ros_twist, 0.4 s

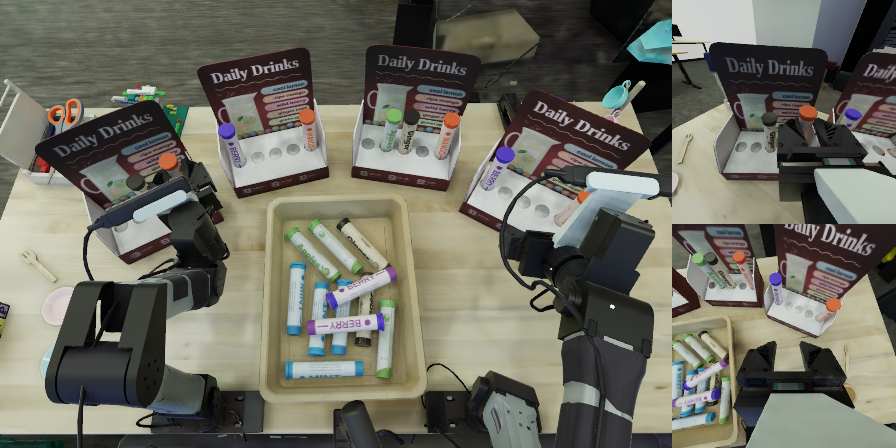R 272 -323 184, 70 -9 -71, -13 -99 0, 49. L 426 326 170, 88 47 -6, 47 -88 4, 26. Camera -13 3 844, 43 1 -90, 0 -100 -2

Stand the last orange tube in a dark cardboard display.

right_twist: {linear: {x: 0.000, y: 0.000, z: 0.000}, angular: {x: 0.00, y: 0.00, z: 0.00}}
right_gripper: {position: 0.050}
left_twist: {linear: {x: 0.009, y: 0.001, z: -0.034}, angular: {x: -0.01, y: 0.08, z: 0.00}}
left_gripper: {position: 0.010}
